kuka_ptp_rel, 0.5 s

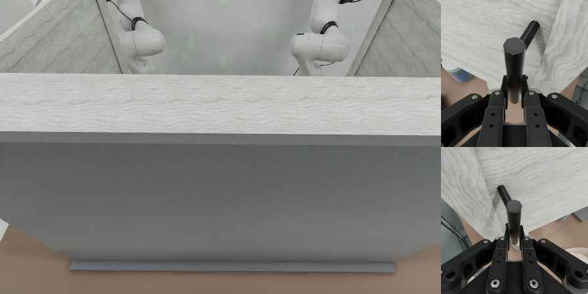R joints 13 -74 -35 -151 9 107 -61, 297 -431 357, 41 63 -66, 83 -55 -1, 17. L joints -16 -68 43 -142 -10 101 74, 295 501 359, 40 -67 -62, -86 -52 0, 17. Camera 1055 -30 879, -60 0 -80, -1 100 1

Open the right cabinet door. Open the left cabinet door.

R: PTP_REL {A1 11.10, A2 9.18, A3 -15.81, A4 19.87, A5 -5.97, A6 -10.76, A7 -11.44}
R: GRIP(0.5)
L: PTP_REL {A1 -14.14, A2 8.12, A3 14.62, A4 18.81, A5 3.93, A6 -8.18, A7 8.33}
L: GRIP(0.2)
